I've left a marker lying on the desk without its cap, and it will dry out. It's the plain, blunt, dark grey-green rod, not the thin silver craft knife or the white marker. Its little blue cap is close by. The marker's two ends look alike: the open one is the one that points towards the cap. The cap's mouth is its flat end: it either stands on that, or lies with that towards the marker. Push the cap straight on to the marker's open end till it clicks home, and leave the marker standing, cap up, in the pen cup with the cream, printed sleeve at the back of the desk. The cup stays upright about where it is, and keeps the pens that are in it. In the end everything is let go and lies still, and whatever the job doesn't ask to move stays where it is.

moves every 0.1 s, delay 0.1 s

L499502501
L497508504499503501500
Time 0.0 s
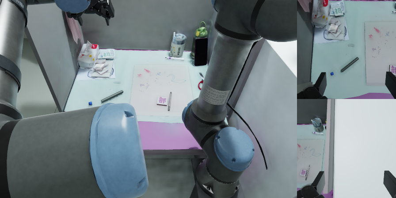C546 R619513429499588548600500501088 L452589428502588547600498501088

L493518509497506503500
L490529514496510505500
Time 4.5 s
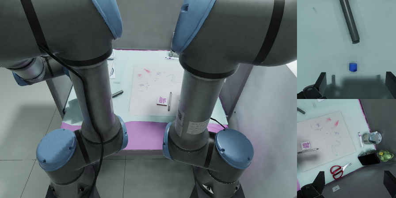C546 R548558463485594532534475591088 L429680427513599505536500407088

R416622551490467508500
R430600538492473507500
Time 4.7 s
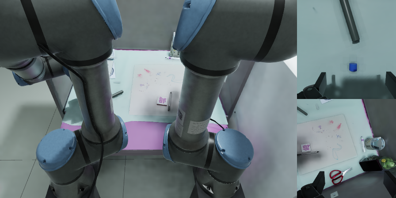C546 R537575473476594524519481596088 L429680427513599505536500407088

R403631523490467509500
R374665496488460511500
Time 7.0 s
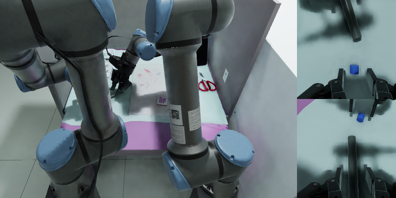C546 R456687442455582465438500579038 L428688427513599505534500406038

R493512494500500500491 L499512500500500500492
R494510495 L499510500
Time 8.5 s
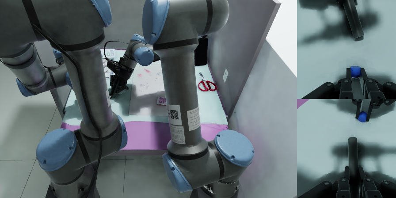C546 R454690441455581463439502579016 L428690428512599506534501406015

R513475513487511501490 L513472522513508507490
R517471518484514501490 L518467528516511510490
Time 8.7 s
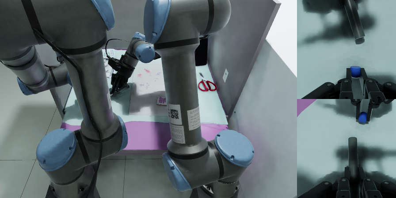C546 R456686443452578460444508583016 L430686431509599513529510405015

R516472517484514501490 L518467528517511510490
R517472518483514501490 L519468529517511511490
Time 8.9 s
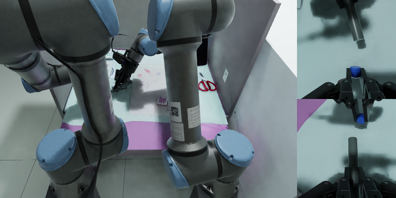C546 R459681445448574457451516586016 L434680436504597523522521405015

R517473517483515501490 L518468529517511510490
R517474518483515501490 L519469528517511510490
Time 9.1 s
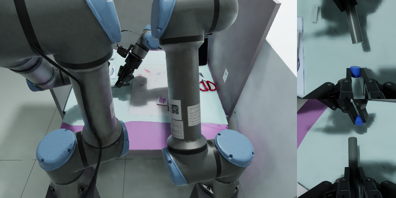C546 R462676449443568454459525588016 L437674442499594533513533406015

R517476517483515501490 L518469528517511510490
R517475518482514501490 L519469528517511510490
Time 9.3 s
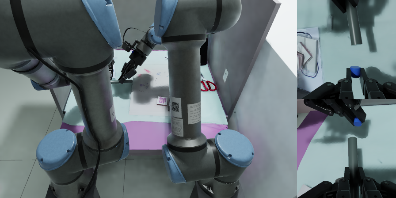C546 R465672452439563452467535588016 L440668447496590543505543410015

R518476517482514501490 L519469528517511510490
R516477516484513501490 L518471526516510509490
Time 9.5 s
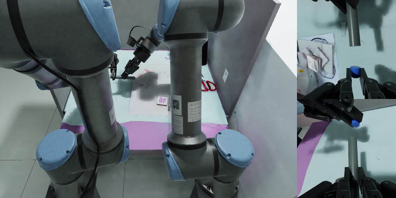C546 R468667454434557451475545586016 L444663452494585553496553415015

R515479515486513501490 L516474525515509509490
R508487509491508501490 L509485515508505505490
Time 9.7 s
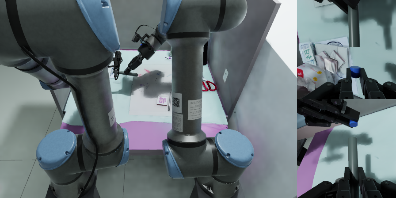C546 R471663457430552452481552583016 L447658456493579561488560421015

R504495505496504500490 L504493507503502502490
hold
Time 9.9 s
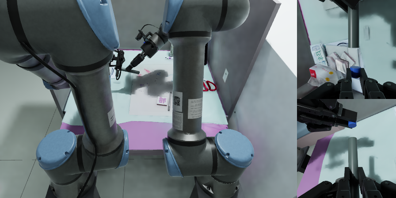C546 R472662458428550452484555582016 L448657458493577563485562423015

hold
hold
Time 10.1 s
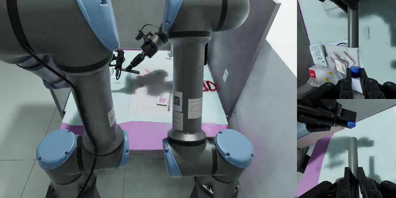C546 R472662458428551452484555582016 L448657458493577563485562423015

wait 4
R499500499 L501501500500500497490
R498500499 L503502500500499494490
